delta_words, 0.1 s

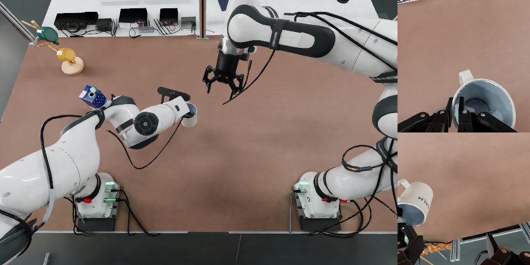R 68 689 419, -16 86 -48, 94 -2 -34, 89. L -98 802 422, 19 81 56, 95 0 -31, 12. Camera 1035, -2 93 36, 100 2 0

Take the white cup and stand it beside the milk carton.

R right 25 up 23 away 5 tipaway 1 cw 1 tipleft 1 open 1 L left 50 down 5 away 5 tipaway 1 ccw 10 close 12
